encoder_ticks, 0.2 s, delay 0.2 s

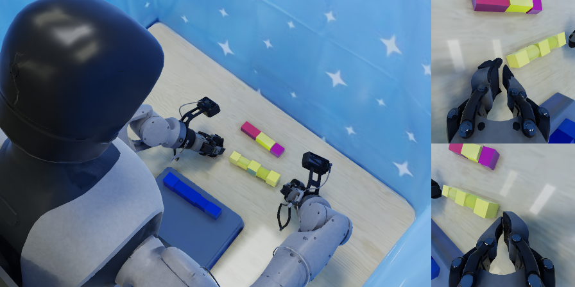R joints -68 -70 82 -75 -40 -27 61, 474 -159 33, 35 65 -67, 48 -74 -47, 0. L joints 82 -78 -64 -93 48 10 -38, 429 53 31, 57 -48 -67, -16 -86 48, 0. Camera -100 -433 1369, 35 33 -88, 69 -72 0
1276,1247,2976,1191,1589,1739,2748,0,2982,1164,1317,986,2598,2165,1610,0

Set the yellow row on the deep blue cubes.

1269,1216,2952,1192,1557,1759,2724,0,2954,1123,1344,1039,2620,2177,1630,0
